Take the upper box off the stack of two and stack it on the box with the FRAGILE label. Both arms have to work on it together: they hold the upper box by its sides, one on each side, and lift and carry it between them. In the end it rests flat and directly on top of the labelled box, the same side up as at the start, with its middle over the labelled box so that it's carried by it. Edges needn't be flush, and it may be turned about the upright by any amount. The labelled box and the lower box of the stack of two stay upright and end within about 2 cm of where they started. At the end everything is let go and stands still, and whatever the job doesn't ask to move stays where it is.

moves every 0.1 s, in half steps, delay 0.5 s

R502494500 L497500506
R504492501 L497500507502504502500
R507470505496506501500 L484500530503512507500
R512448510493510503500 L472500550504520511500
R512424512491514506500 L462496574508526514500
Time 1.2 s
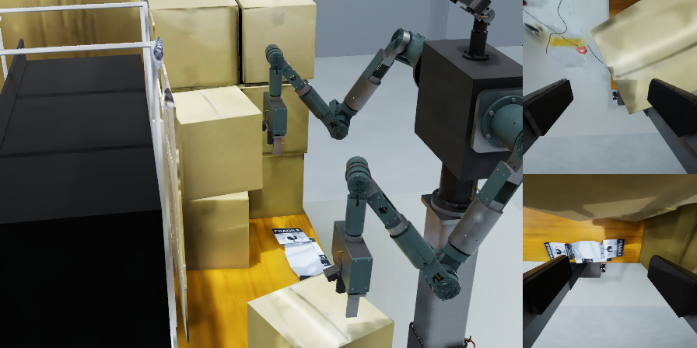C527 R506751775498600501481499598080e559742795 L542749569497600501485499599080e597743579

R512410512490516508500 L456496585509528516500
R504404513490518510500e451452509 L452494595511532518500
R496406511488520510500e449446511 L453492597511532518500
R481410515490524510500 L453492597508530520500
R468416510490524510500 L456492595508530520500e500500502
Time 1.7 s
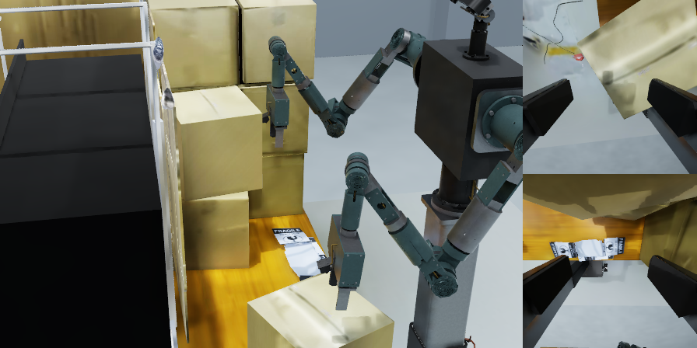C527 R508743776497600498485502599080e555739795 L537749577490599504494495600080e596743582

R451424509492526511500 L457490600509530518500e497498493
R439434509494528509500 L460492596509528518500
R431448509499528508500 L459490600509530518500
R425456510501528506500e475452512 L460490602509530518500e489492494
R422468514503528505500e479456512 L460490604508528520500e488492486
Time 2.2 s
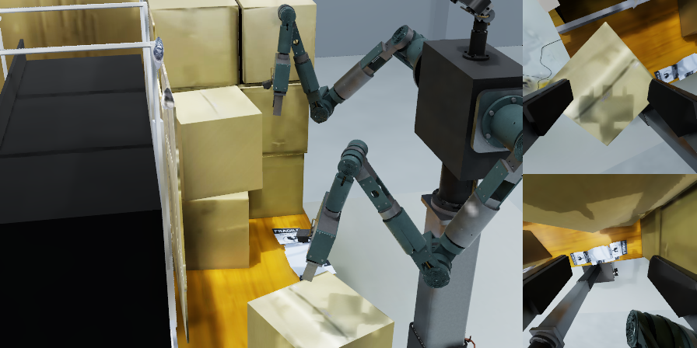C527 R507718780488599490503510599080e543726795 L523746603475595518525488596080e595743590

R419476517505528505500 L461492599507526520500
R422486514507528505500 L465492601508526520500
R424492516509530504500 L466490606508528520500e483486493
R428498517512530502500 L468492606508528520500e479482484
R430502515512530502500 L465494601507526520500
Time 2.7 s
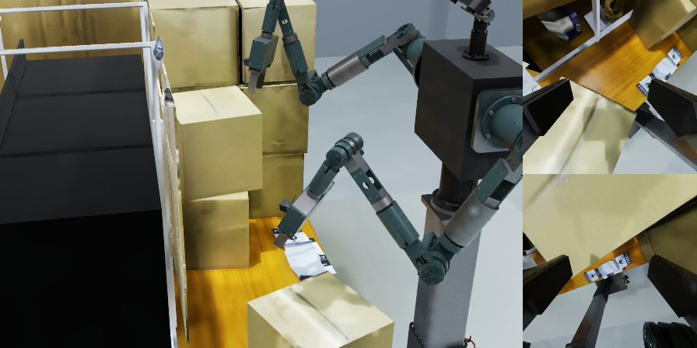C527 R491704782478597492526514596080e534713794 L511742629465587534550486586080e593741591

R436508516512530502500 L468494606507524520500
R442510516512532502500 L470492608508524522500e475478501
R448514515512532500500 L472494607508524522500e473474491
R453514514512532500500 L469498600506524523500
R459514513510532502500 L473498603506524523500
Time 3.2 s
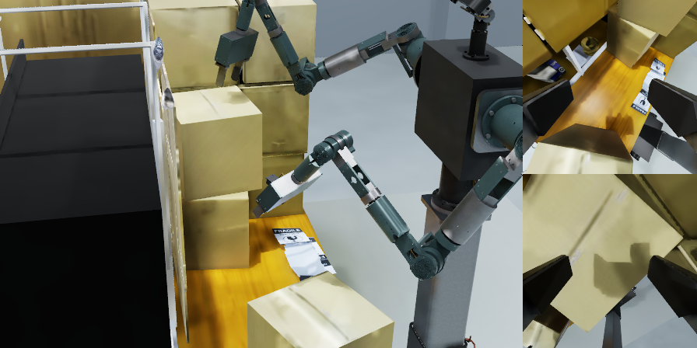C527 R467700788473596510554506584080e530703793 L499739660459575551573493568080e588738591

R461514511507534503500 L474496609508522522500e470466519
R467512512506532503500 L475494603508520522500e465458512
R472510511504530501500 L475496591506520521500
R473510511504526503500 L480498584505516517500
R475508512504522503500 L485498570504512513500
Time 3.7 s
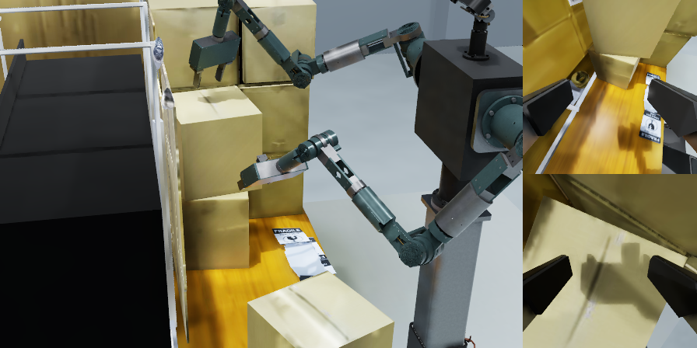C527 R452703794477593530577498564080e527695788 L490736689456561566586507550080e582732596

R479508512502516502500 L490498555504510511500e478464510
R484504507502510502500 L493500539503506507500e478466500
R491504506502508502500 L495506517
R496504501 L500504510500502502500
R500506500 L501502504
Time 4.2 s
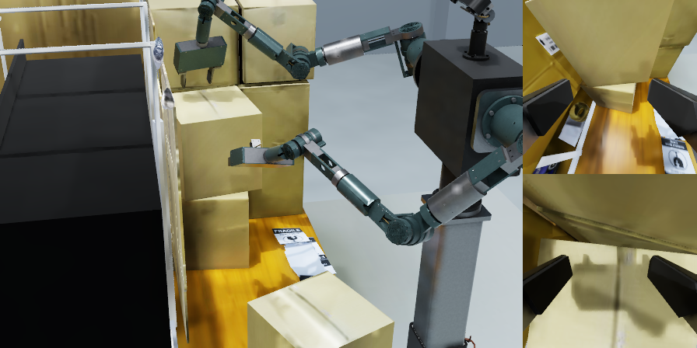C527 R444705798484590541592498540080e526686782 L483733715458548577591522536080e576723604

R500506498 L500506500e495496493
R500504498 L500506498
L502504498
R500504498 L503506496
R500504500 L503506496
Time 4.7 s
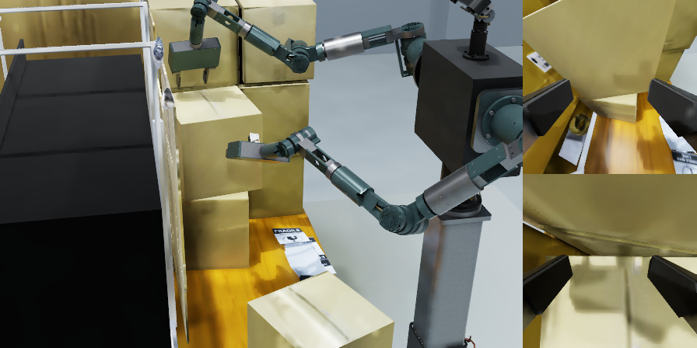C527 R441705800486589544594499533080e525681781 L481732723459544580591526532080e572718606

R500504498 L500506498
R500504498 L500504498
R500504498 L502504498
L502506498
L502506498
L501504496
L501504496
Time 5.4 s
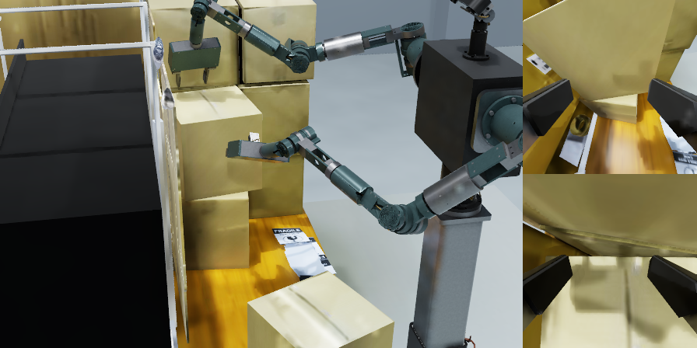C527 R441705800486589544594499533080e525682781 L481732723459544580591527532080e572717606

R501516496 L500506498
R503530494 L502506498
R503534494 L502504498
R501530494 L502504498
R503524496 L500506498
R502520498 L501506496
R503514496 L503504496
R505508493 L502506498
R513504484 L502506498
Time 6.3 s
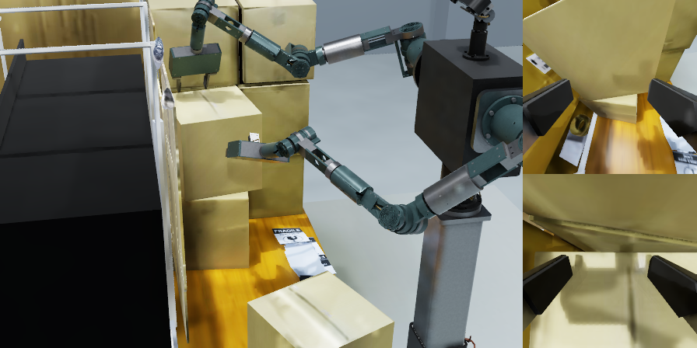C527 R441710799485589544594499533080e526685781 L481732723459544580591527532080e572717606

R519502477 L500504498
R520504471 L500504498
R522504470 L502506498
R524502470 L502506498
R524502470 L503506496
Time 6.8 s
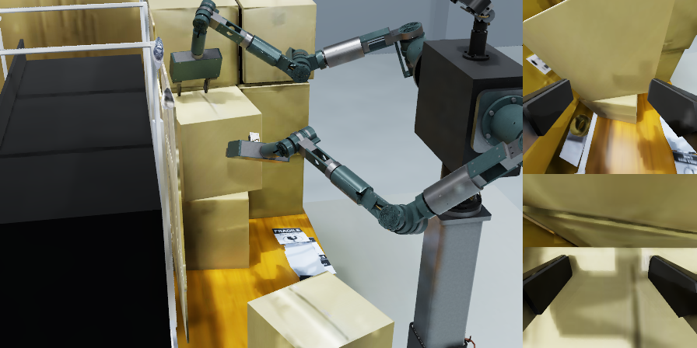C527 R441712798484588544594500533080e526689780 L481732723459543580591527532080e572717606

R524504470 L503504496
R522504470 L500504498
R522504471 L500506498
R522506471 L500504498
R516506479 L502506498
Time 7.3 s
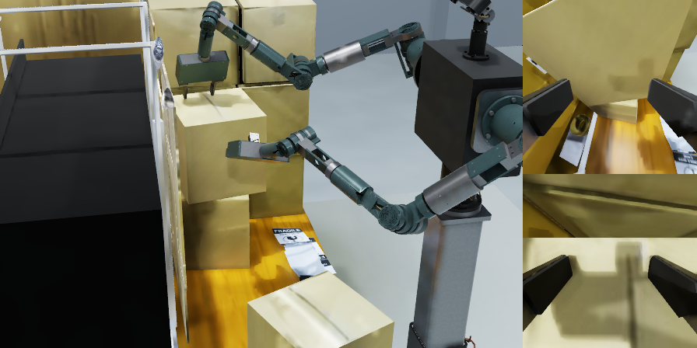C527 R447712791484588544594501533080e528694778 L481732723459544580591527532080e572717606

R511508486 L503506496
R506510491 L503506496
R505512493 L500504498
R505512495 L500504498
R503512494 L502504498
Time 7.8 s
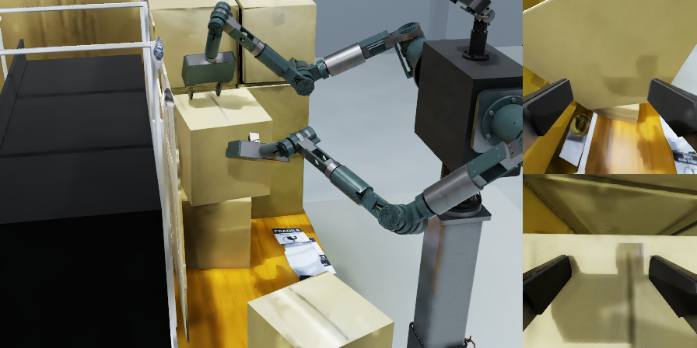C527 R452710785482588545594502534080e529697776 L481732723459544580591527532080e572717606

R503512494 L502506498
R505512495 L502506498
R505512495 L500506498
R505512495 L501504496
R505510495
R505510495
R503510494
R503510494
R505510497
R505512495
R500510498
R497510504
R494510511
R489508516
R488506518
R488504518
R489496516
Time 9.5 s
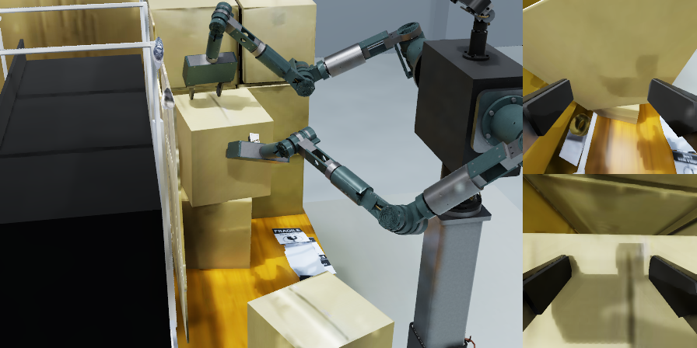C527 R452710785482587545594502534080e529698775 L481732723459544580591526532080e572717606

R492488513
R489476516
R486464520
R474474530504500501500
R464488542507500503500
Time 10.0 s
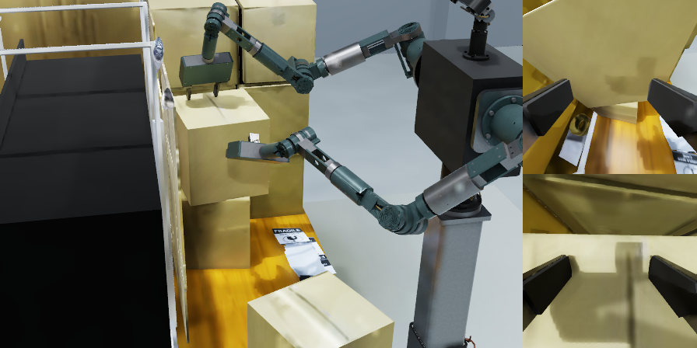C527 R449712788484588544594500533080e528696777 L481732723459544580591526532080e572717606

R473494534506500503500
R481496523504500501500
R490498512
hold
hold
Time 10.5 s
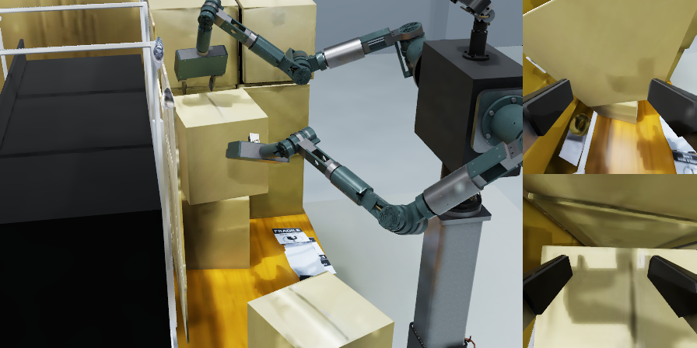C527 R445708793485588545594499533080e526689778 L481732723459544580591526532080e572717606

hold
R504512509500502500500
R507522520 L500500502
R502532523 L497500504501500504500
R496540522 L493496505501502506500
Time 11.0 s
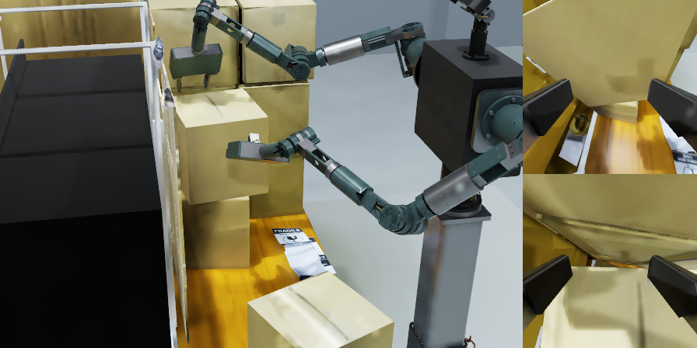C527 R441708797484587547594499533080e526687780 L481732723459544580591526532080e572717606

R494536519 L491498504498502510500e493490497
R495528515 L487496506498500512500
R502518502 L486496508497502514500
R506506491498502500500 L486496510499502514500
R509502485494502499500 L486496510499502514500
R514502482491500496500 L486496510497502514500
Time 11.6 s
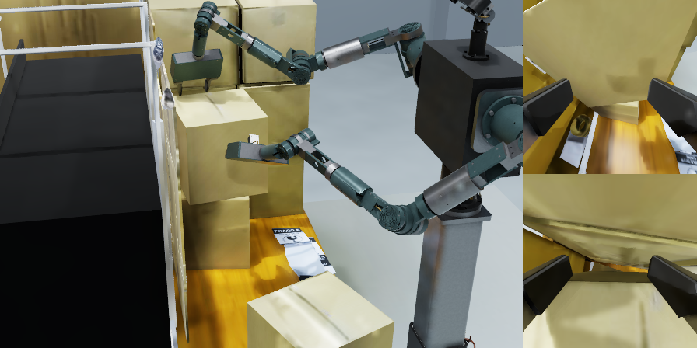C527 R441714802484586548594500533080e527691782 L481733723459542581590529531080e572717606

R517504477485500495500 L486496508497502514500
R520504471479500494500 L486494508499502514500
R517504473479500492500 L489496506500502510500
R514504478483500493500 L493498505499502506500
R511502486489500496500 L495500503
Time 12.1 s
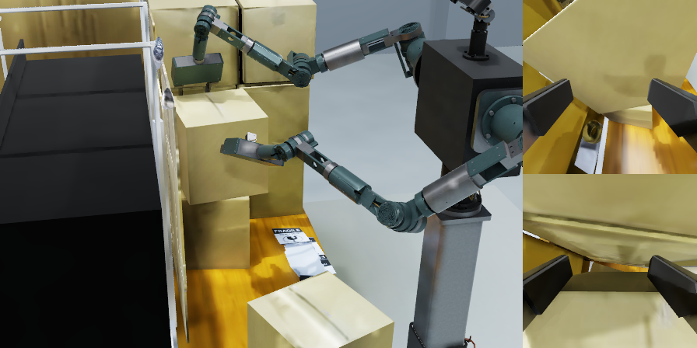C527 R442717802485588546595500531080e527693783 L477731725454538581586541530080e571715607

R508502491492500499500
R503502494
hold
hold
hold
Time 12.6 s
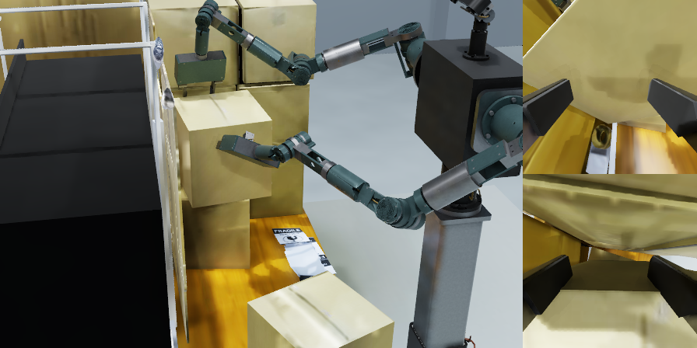C527 R446717796490595531595500531080e527692783 L474730727452534581583549528080e570714609

L497500507501500504500
R500500500500502498500 L495502515501502506500
R500502500 L495502517
R500500498500504500500 L495500517502502502500
R503502493 L495498513
R505504485 L497500507
R505504483 L497498506
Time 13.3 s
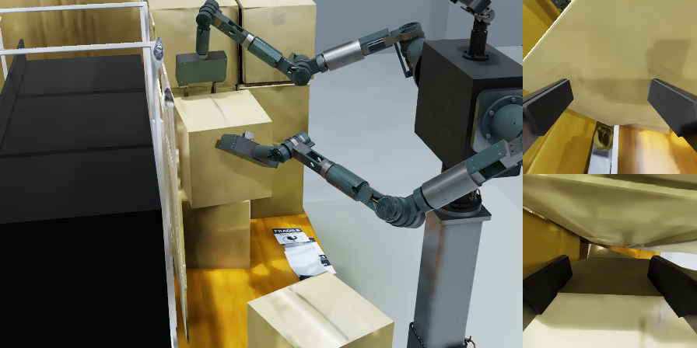C527 R447717795490595529595501531080e527692782 L473730728452533581582551528080e570713610

R505504485 L497498506
R502502488 L499498504
R502500490 L500496502
R502490490 L498486502
R501480492 L498478502
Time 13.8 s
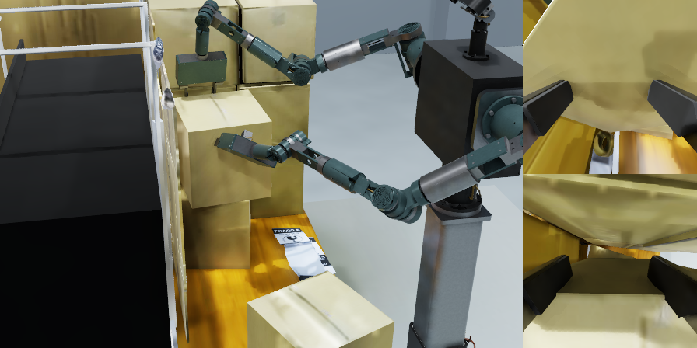C527 R447717795491595530596500529080e527692782 L472731732453532582581551527080e568708611

R501474492 L500472502e502504502
R501472494 L502466502e504504503
R501474494 L502468502
R501478494 L501472504
R499486496 L501480504
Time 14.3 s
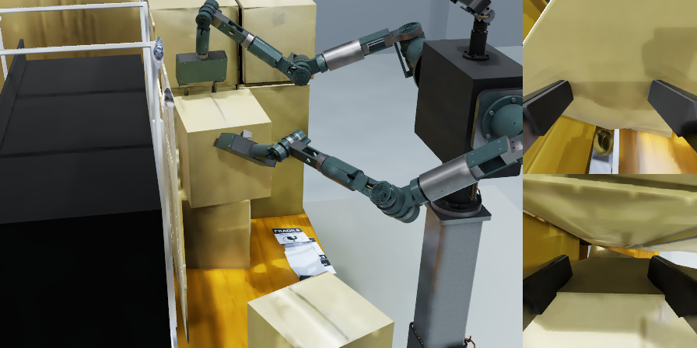C527 R447716795491595531596501528080e526691781 L472731731453533582582551527080e567705610

R499492496 L500488502
R501496494 L502490502
R501500494 L501494504
R501500494 L501496504
R501500494 L502494502
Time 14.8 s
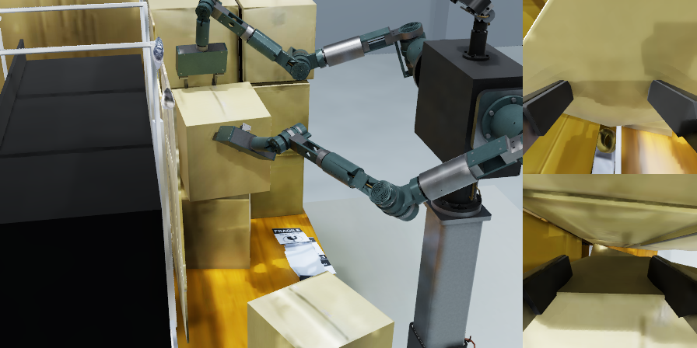C527 R448710794491595530596501527080e526687781 L471726730452534581582551526080e567705610

R501502496 L502494502
R501502496 L502494502
R501500494 L501496504
R501500494 L501496504
R501502494 L502494502
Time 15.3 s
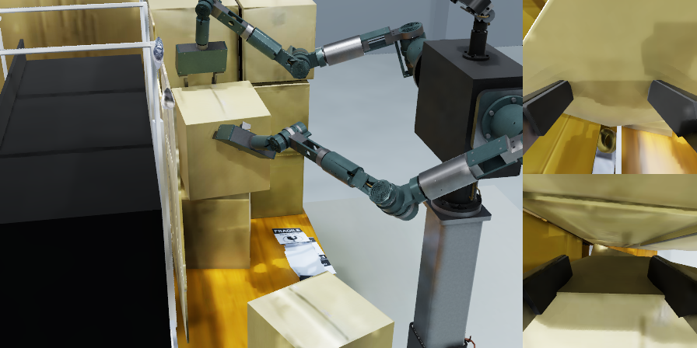C527 R448709794491595530596501527080e525686781 L471725730452534581582551526080e566704610

R501502494 L502494502
R501500496 L501496504
R501500496 L501496504
R501500494 L500494502
R504500489 L503492496
R505498483 L506492491
R517496454 L517490463
R528496428496498497500 L528490438e519560441
R537500399487498495500 L537492409e531576422
R544504382481498494500 L544494396500500502500
R550510375473500493500 L544496386
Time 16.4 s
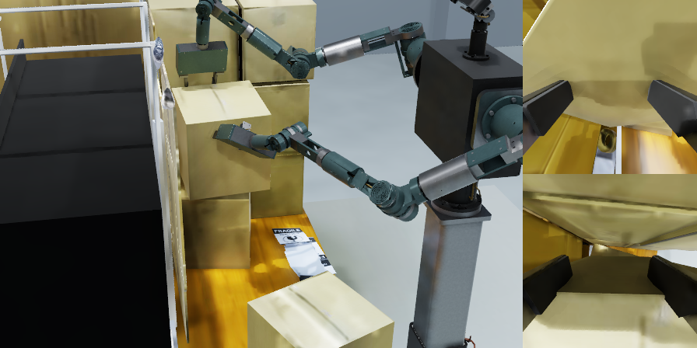C527 R448709794491595530596501527080e526686780 L472724730452534581582552526080e567706608

R552512373467500490500 L546498386498502502500
R552512373463500489500 L546498386e550548420
R552512375459500488500 L542496386496502499500e554548429
R553512378459502488500 L543496388
R553512380459502488500 L544496386498502502500
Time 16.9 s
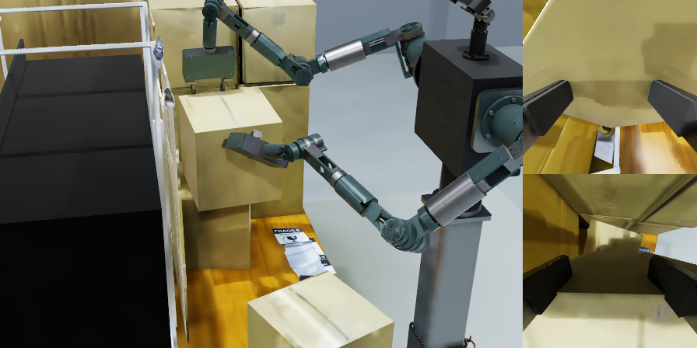C527 R456709772494598520596501527080e527689771 L480722708452534581581552526080e572719589

R552512384461504489500 L541500388498504502500
R556512376461504489500 L542498386498504500500
R553510382465504489500 L539500389e559502426
R558510375467504490500e544540447 L542498386498502500500e565500427
R557508380475504493500e545540457 L541500390
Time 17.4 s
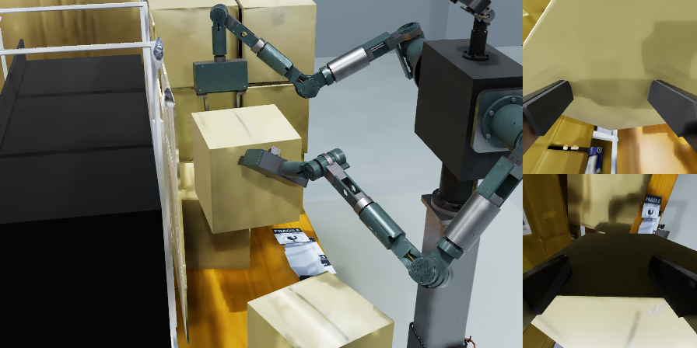C527 R469712742503599485596501526080e532695757 L492721678454537581582552523080e584727566

R558508377479504494500 L542498384498502500500
R558504373483504493500 L540500381
R561502371487504493500 L540498381500502500500
R557500378491504496500e535534486 L539502387e573494459
R560502375494504497500e527534499 L540500383500502500500e573498467
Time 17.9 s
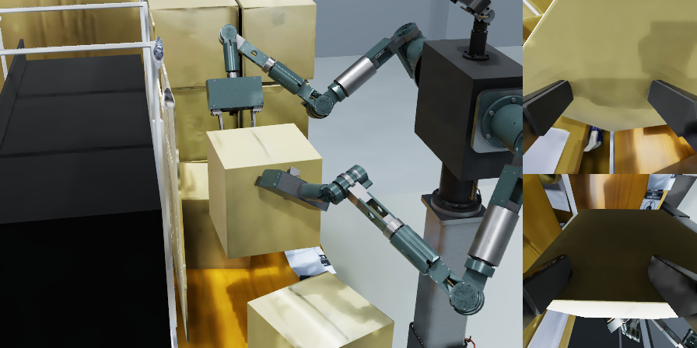C527 R482715712510588453597502524080e542703743 L504721648457538582582553519080e600726543

R560504377 L542500384
R557504382498502498500 L539500387500502500500
R558500375e506504501 L542502384
R554502384500502498500e495492503 L539500387e554502492
R549506389 L538504397e545510500
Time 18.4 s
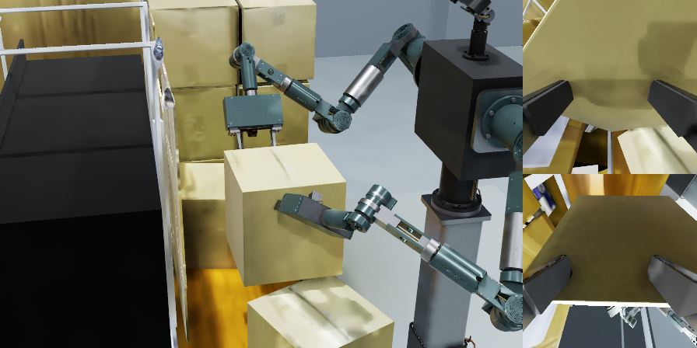C527 R495716681511581442598502521080e552710733 L515721617459539583583553516080e619722527

R548506397 L534506405
R543508410e488476500 L530510418500500500500
R534512425502502500500e486476501 L525512433
R525510444 L516508456
R519508463 L511508472e505512507
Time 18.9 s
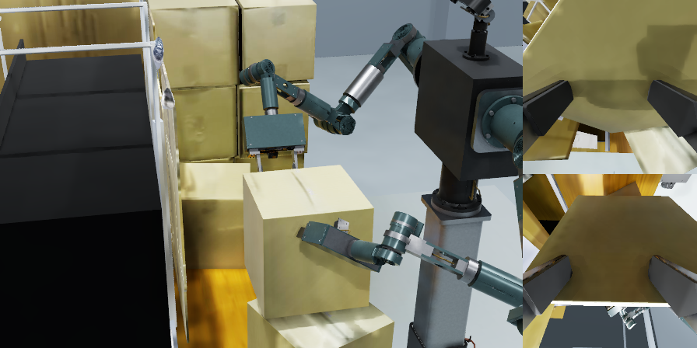C527 R508717651511580441598501519080e554712733 L527721586461539583583554514080e636720521

R513510474e488490508 L507512485e500516510
R509514483e483494517 L501516496
R503514493 L500514502
R505510493 L502512502
R505508493 L502510502
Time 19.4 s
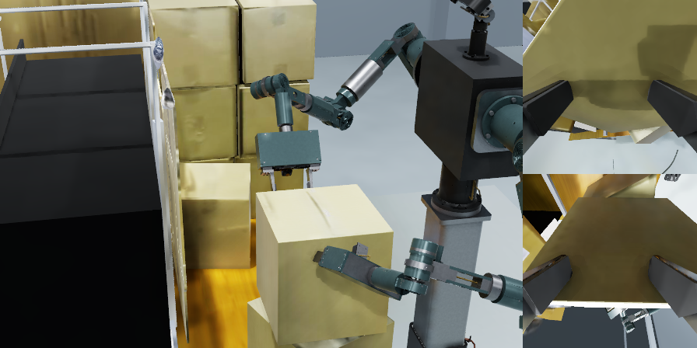C527 R515720633510581442598502519080e552707733 L534724568461540583583554513080e643720520

R505510493e479492523 L499508504
R505508495e472488527 L499506506
R500510498 L500504508
R503506496 L500502508
R503504494 L499498508
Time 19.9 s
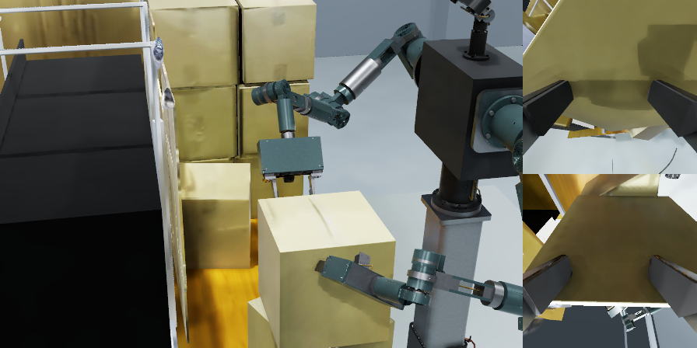C527 R516723631510580441598502518080e550707736 L535728566461540583583554513080e644722522

R505502495 L499498506
R505502495 L501498506
R503502493 L501500506
R503502493 L501500506
R505502493 L501498506
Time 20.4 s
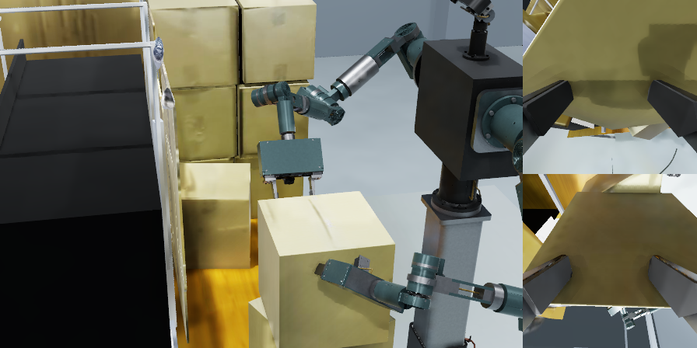C527 R516724630510580441598501518080e547706739 L535729566460540583583554514080e644723522

R505502493 L501498504
R505502495 L501498504
R505502493 L501498504
R505502493 L501500504
R503502493 L499500504
R503502493 L499498504
R505502493 L501498504
R505502493 L501498504
R505502493 L501498504
R504502503 L503500496
R502502511 L505500487
R497498526 L507494473
R492494541e475504544 L507492461
R488482553e468500553 L508482447
R482476564 L509472439
R486470554 L508470445e487486493
R488474543 L506474454e486492497
R491484529 L504480470
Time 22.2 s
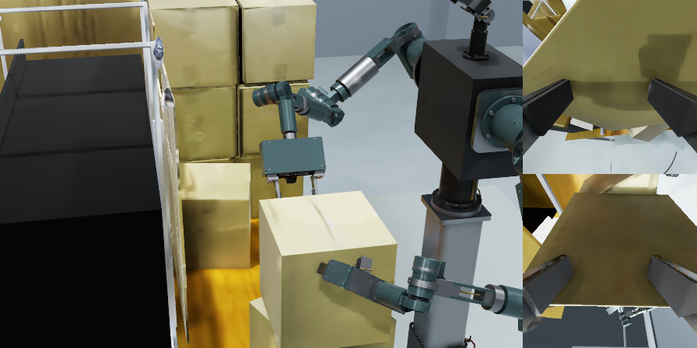C527 R519724633512579440598500520080e546708742 L536728564462538584583553514080e644722522

R495490517 L501488484
R497494507e489492514 L501496494
R498498502e492492513 L500498498
R497500504
hold
